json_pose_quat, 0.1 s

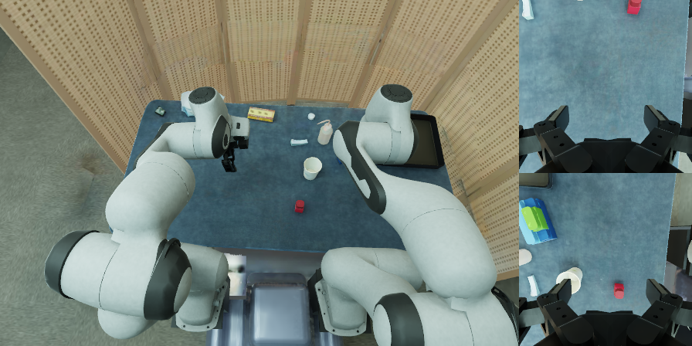R 333 -258 321, 2 -1 -100, -100 1 -2, 85. L 375 137 268, 4 -17 -98, -100 0 -4, 85. Camera -161 37 1158, 47 1 -88, 3 -100 0
{"right": {"position": [0.333, -0.258, 0.321], "rotation": [0.004, -0.704, 0.711, -0.010], "gripper": 0.085}, "left": {"position": [0.375, 0.137, 0.268], "rotation": [0.047, 0.703, -0.706, 0.075], "gripper": 0.085}}

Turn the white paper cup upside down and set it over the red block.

{"left": {"position": [0.392, 0.092, 0.242], "rotation": [0.081, 0.707, -0.696, 0.096]}}
